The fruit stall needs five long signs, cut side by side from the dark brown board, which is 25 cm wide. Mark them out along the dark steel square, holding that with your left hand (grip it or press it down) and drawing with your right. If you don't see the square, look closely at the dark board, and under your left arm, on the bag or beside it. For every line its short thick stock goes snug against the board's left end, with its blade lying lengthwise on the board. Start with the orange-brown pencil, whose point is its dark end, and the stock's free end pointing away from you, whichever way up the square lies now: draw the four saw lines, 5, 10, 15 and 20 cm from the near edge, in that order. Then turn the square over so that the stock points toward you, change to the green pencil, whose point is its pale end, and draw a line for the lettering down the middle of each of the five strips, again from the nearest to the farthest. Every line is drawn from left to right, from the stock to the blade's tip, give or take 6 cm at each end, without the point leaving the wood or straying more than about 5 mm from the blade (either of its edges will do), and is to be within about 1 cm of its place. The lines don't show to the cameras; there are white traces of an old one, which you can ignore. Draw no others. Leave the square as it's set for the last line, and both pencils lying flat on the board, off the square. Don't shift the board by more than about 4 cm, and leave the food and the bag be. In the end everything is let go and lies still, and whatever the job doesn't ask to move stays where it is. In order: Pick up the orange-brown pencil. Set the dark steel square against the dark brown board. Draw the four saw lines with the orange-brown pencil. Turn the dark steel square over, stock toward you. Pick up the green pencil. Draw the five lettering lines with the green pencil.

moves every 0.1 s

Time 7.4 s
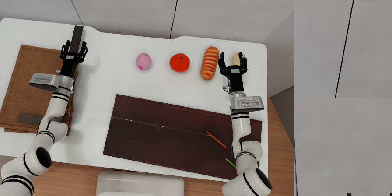C576 R572701342495499600600506505062e561659233 L430708357517505598596478484062e422660246

R500501500500500500464 L500501500500500500485
R500502501500500500464 L500501501500500500485
R501501501500500500475 L500501501500500500490
R502501500500500500493
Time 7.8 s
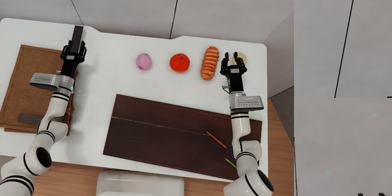C576 R572701342495499600600506505027e561660232 L430708357518506598596478484048e422660246

hold
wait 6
L498501501e500499501
L494502505498499500500e498498503
L488504510496498501500e497495507
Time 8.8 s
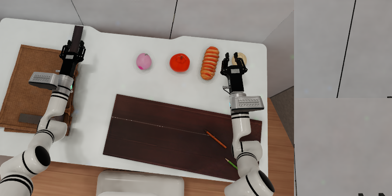C576 R572702342495499600600506505027e562660232 L428709358516508598596477486048e421659248

L482504515495497502500e496493509
L477504519494495502500e495491511
L473504522492494501500e493487515
L469502524491494501500e491483518
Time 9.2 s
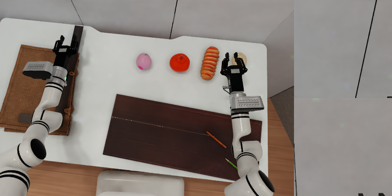C576 R572702342495499600600506505027e562660232 L421712365510517598597478494048e420656252

L465499526490493501500e489479521
L464496526489492500500e489475522
L465492526489491499500e489472523
L466487525489491499500e490470521
